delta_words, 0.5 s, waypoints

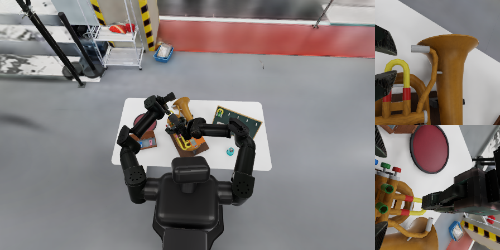R -120 1240 676, -40 66 64, 77 -14 62, 96. L -153 1263 797, 26 91 32, 43 19 -88, 28. Camera 1415, -1 88 47, 100 1 0

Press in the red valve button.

R left 8 down 18 away 9 tipaway 0 close 1 L right 0 close 1
